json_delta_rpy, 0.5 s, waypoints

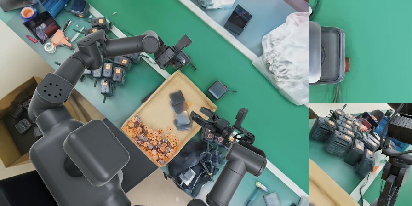R 447 -77 239, -24 89 -38, 69 -12 -71, 84. L 571 205 80, 43 2 -90, 6 -100 0, 73. Camera 229 -59 1209, 8 12 -99, 81 -58 0

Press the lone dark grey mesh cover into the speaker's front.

{"right": {"position": {"x": 0.7, "y": -0.6, "z": -0.6}, "rotation": {"roll": 0.1, "pitch": 0.0, "yaw": 0.0}, "grip": 0.79}, "left": {"position": {"x": 10.1, "y": -1.6, "z": -1.8}, "rotation": {"roll": 0.2, "pitch": -0.1, "yaw": -0.2}, "grip": 0.57}}
